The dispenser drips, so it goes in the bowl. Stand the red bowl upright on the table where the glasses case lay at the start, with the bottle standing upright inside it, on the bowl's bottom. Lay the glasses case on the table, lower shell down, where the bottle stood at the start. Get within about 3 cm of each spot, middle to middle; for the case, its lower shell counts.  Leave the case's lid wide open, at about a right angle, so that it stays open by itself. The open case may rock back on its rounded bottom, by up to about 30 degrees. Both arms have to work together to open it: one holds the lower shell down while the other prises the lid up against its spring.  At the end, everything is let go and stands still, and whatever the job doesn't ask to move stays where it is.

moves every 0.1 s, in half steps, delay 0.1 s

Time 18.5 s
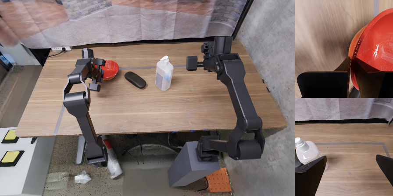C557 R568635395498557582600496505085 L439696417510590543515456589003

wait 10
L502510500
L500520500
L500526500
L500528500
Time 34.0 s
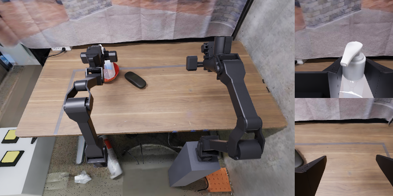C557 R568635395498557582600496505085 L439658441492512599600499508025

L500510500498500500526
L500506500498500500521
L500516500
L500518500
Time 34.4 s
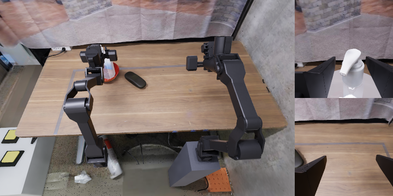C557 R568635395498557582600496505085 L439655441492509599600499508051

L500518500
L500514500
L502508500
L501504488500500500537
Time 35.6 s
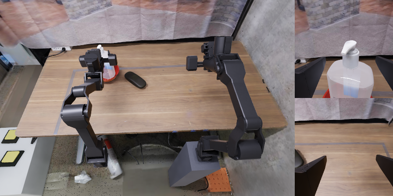C557 R568635395498557582600496505085 L440656433492511599600499508086

L499494484
L501492482
L501488478
L503482480
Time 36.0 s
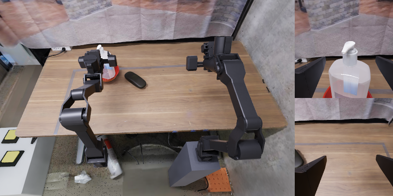C557 R568635395498557582600496505085 L440654429492511599600499508086

L501480482
L501474488498500500500
L500474492
L500482498
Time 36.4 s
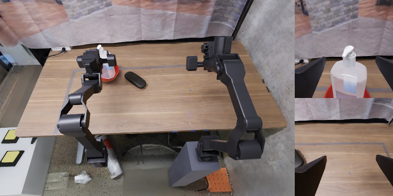C557 R568635395498557582600496505085 L441650426492512599600499508086

L498494500
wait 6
R498502504
R491506512502496500500
R481516525502494500500
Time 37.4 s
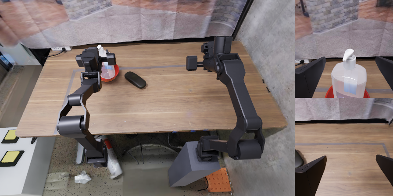C557 R567635395498557582600496505085 L440649426492512599600499508086

R474526537502490502500
R461532544504486502500
R453542551504484502500
R443548555506482502500
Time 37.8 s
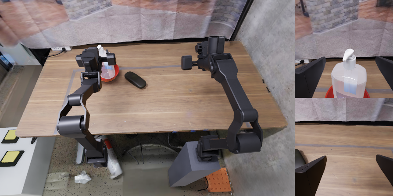C557 R561640403491555583599497513085 L440649426492512599600499508086

R437556554506480502500
R427562550508478502500
R421568544508476502500
R418574537508476502500
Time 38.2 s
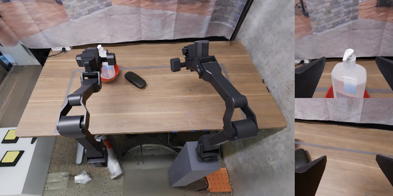C557 R548652413478551583596498526085 L440649426492512599600499508086

R414576529508474504500
R413580517508474504500
R414580505508474504500
R416580495508474502500
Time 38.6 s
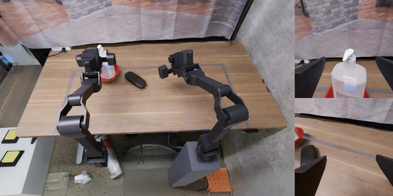C557 R531667418462545581590499543085 L440649426492512599600499508086

R421576487510474503500
R425572478508476504500
R434568472508478504500
R440560466508478504500
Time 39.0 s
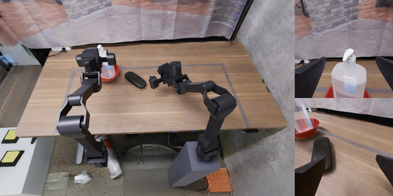C557 R515683414448539576582498558085 L440649426492512599600499508086

R448554465506480502500
R458548464504482502500
R466540468504486502500
R474530472504488502500
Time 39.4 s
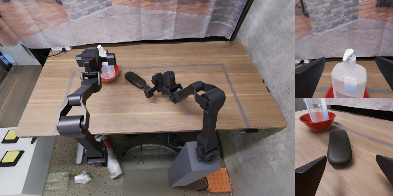C557 R505693407437535569573497568085 L440649426492512599600499508086

R481522479504492500500
R491512487502494500500
R496506494
hold
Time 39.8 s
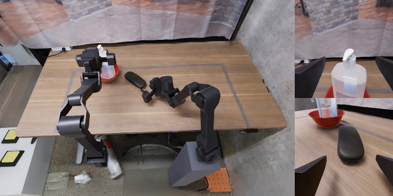C557 R502696404433533566569496572085 L440649426492512599600499508086

hold
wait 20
R502510502
R502520504
R500524506
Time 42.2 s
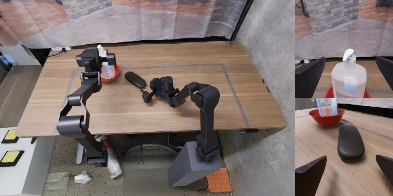C557 R502698404433534566569496572085 L440649426492512599600499508086

R495520510
R491518514500498502500
R487516515
R485512515
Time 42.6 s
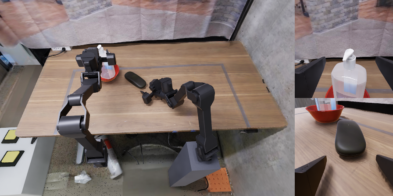C557 R501702406432533566569496573085 L440649426492512599600499508086

R485510515
R489506511
R491504512500498500500
R487504511
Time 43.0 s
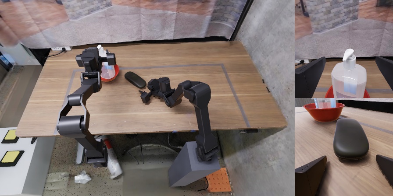C557 R499704408432533565568496573085 L440649426492512599600499508086

R487504511
R494504506
R494504504
R494506506
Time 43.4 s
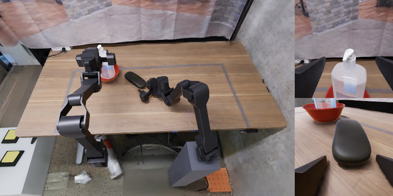C557 R497705410431533565568496573085 L440649426492512599600499508086

R496506504500500498460
R498504500498500500460
R502506500498500500474
R502504500498502500486
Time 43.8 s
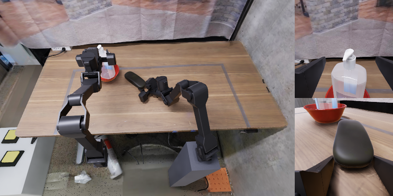C557 R495705410430532564567496574059 L440649426492512599600499508086

R504506500500502498487
R502504500500502498487
R502492500
R504480502498504500490
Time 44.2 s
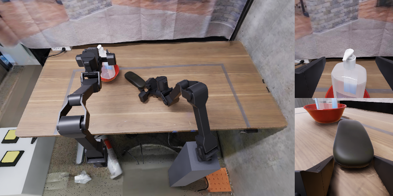C557 R495705410431533564567496574059 L440649426492512599600499508086

R500474500
R496468498502504500490
R496474500
R496488498
